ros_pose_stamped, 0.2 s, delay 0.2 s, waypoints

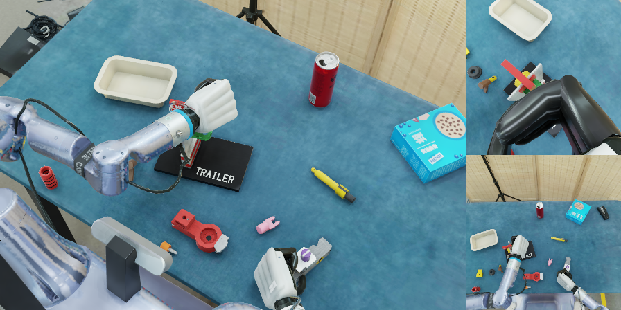R 323 -158 16, 49 -14 -86, 27 96 0, 31, tips -24 93 115, -43 116 139, -31 76 72, -48 78 65, -63 79 55. L 452 151 198, 27 43 -86, 85 -53 0, 19, tips 8 96 111, 30 112 138, 28 79 84, 44 75 72, 59 76 62. Camera -125 -304 1135, 46 31 -83, 55 -83 0
right_pose: {position: {x: 0.3228, y: -0.1583, z: 0.0156}, orientation: {x: 0.130, y: 0.956, z: -0.037, w: 0.259}}
right_gripper: {position: 0.0312}
right_thumb: {thumb_x: -0.0237, thumb_y: 0.0929, thumb_z: 0.1147}
right_index: {index_x: -0.0426, index_y: 0.1164, index_z: 0.1386}
right_middle: {middle_x: -0.0306, middle_y: 0.0764, middle_z: 0.0723}
right_ring: {ring_x: -0.0476, ring_y: 0.0780, ring_z: 0.0651}
right_little: {little_x: -0.0627, little_y: 0.0793, little_z: 0.0547}
left_pose: {position: {x: 0.4521, y: 0.1515, z: 0.1975}, orientation: {x: -0.844, y: -0.469, z: -0.228, w: 0.127}}
left_gripper: {position: 0.0190}
left_thumb: {thumb_x: 0.0081, thumb_y: 0.0958, thumb_z: 0.1108}
left_index: {index_x: 0.0302, index_y: 0.1118, index_z: 0.1376}
left_middle: {middle_x: 0.0285, middle_y: 0.0791, middle_z: 0.0837}
left_ring: {ring_x: 0.0437, ring_y: 0.0746, ring_z: 0.0724}
left_little: {little_x: 0.0589, little_y: 0.0760, little_z: 0.0619}

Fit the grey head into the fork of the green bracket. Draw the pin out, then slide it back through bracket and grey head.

right_pose: {position: {x: 0.3231, y: -0.1568, z: 0.0479}, orientation: {x: 0.136, y: 0.957, z: -0.033, w: 0.256}}
right_gripper: {position: 0.0000}
right_thumb: {thumb_x: -0.0237, thumb_y: 0.0929, thumb_z: 0.1149}
right_index: {index_x: -0.0427, index_y: 0.1169, index_z: 0.1388}
left_pose: {position: {x: 0.4517, y: 0.1515, z: 0.2089}, orientation: {x: -0.844, y: -0.468, z: -0.229, w: 0.127}}
left_gripper: {position: 0.0000}
left_thumb: {thumb_x: 0.0084, thumb_y: 0.0953, thumb_z: 0.1120}
left_index: {index_x: 0.0303, index_y: 0.1124, index_z: 0.1378}
left_little: {little_x: 0.0588, little_y: 0.0760, little_z: 0.0619}
